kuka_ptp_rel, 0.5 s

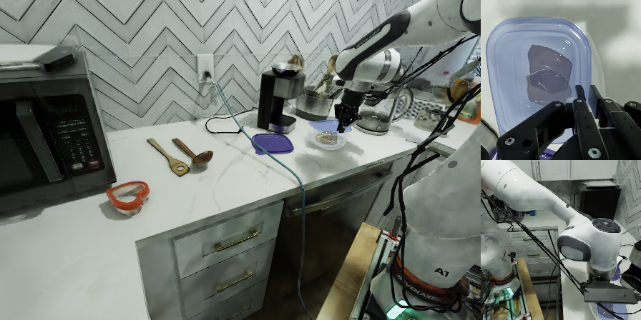R joints -39 -2 -10 -128 3 130 -111, 355 -407 89, 6 -5 -100, -85 52 -8, 12. Camera 137 527 468, 52 -67 -54, -77 -64 5

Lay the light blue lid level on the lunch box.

PTP_REL {A1 0.01, A2 -0.02, A3 0.01, A4 -0.05, A5 -0.01, A6 0.02, A7 0.02}
GRIP(0.0)
